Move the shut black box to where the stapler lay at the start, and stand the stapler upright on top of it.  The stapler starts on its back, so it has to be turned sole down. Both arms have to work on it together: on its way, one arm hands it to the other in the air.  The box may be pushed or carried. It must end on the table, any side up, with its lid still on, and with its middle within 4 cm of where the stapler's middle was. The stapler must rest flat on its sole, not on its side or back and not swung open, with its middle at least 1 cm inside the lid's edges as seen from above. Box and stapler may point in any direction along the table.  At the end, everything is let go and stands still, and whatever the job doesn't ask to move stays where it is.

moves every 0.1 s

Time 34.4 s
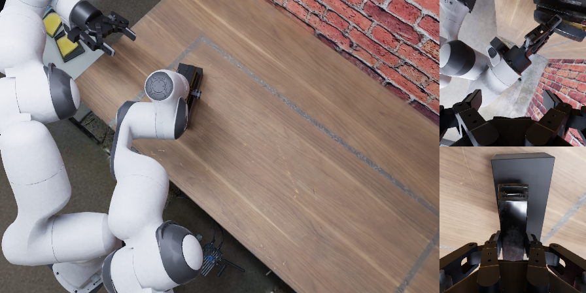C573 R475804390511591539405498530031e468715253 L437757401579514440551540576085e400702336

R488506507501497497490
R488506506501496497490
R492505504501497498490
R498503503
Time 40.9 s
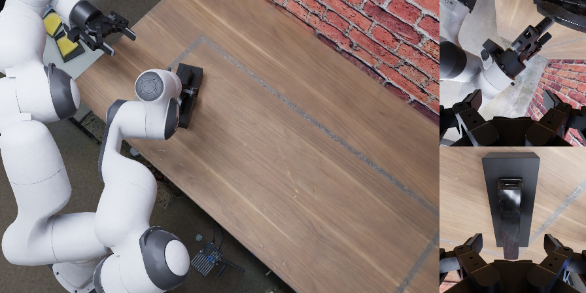C573 R470797390511590542404499527085e463714249 L437757401579514440551540576085e399702336

R497447465
R500465470
R501483475
R503497481
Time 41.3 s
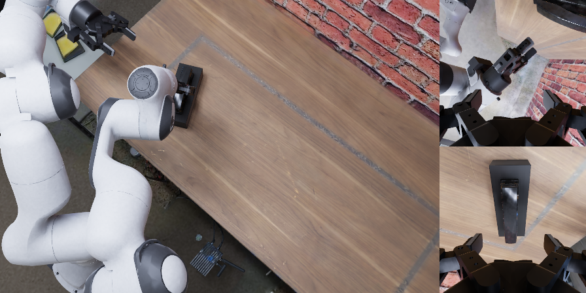C573 R468785385510590542404498527085e462705244 L437757401579514440551540576085e399702336

R504504486
R504505489
R502503491
R500500493
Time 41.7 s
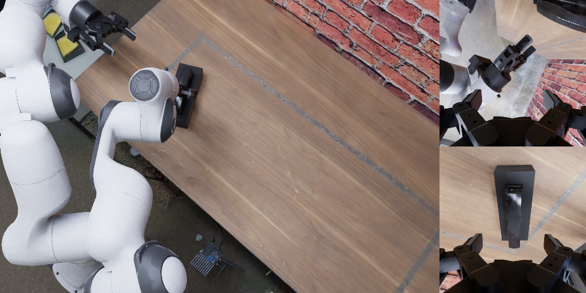C573 R470787382511591540404500528085e462704243 L437757401579514440551540576085e399702336

R499498495
R498497498
R498498500
hold
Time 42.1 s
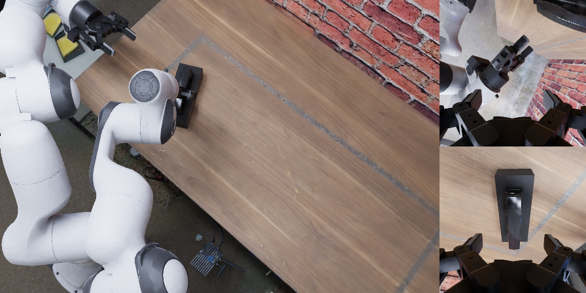C573 R469786381510591539404499527085e463702242 L437757401579514440551540576085e399702336

R500501503
R501502503
R501502503
R502501503
